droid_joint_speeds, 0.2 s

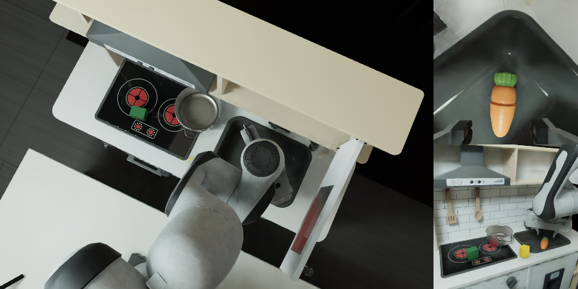R joints -12 4 -6 -153 -13 165 78, 424 -137 27, 11 -11 -99, -63 -78 1, 51. Camera 273 -68 1055, 14 6 -99, 43 -90 0

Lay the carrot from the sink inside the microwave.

[0.00, 0.50, -0.06, 0.15, -0.02, 0.35, 0.00, 0.36]
